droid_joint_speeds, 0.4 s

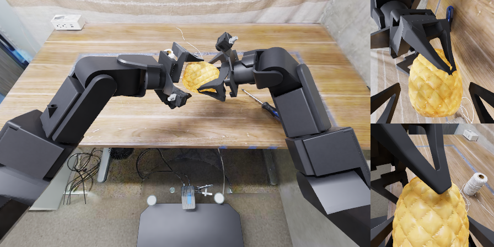R joints -27 15 17 -92 -48 52 62, 553 -23 184, 26 85 -47, 96 -25 8, 74. L joints 33 -26 -35 111 -38 -56 11, 538 7 201, 37 -84 -40, -36 27 -89, 99. Torso joints 13. Base. Camera 218 25 517, 50 0 -87, 0 -100 0

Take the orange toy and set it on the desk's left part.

[0.00, 0.00, 0.00, 0.00, 0.00, 0.00, 0.00, 0.67, 0.03, 0.10, -0.09, -0.13, -0.07, 0.05, -0.01, 0.01, 0.000, 0.000, 0.000, 0.000]
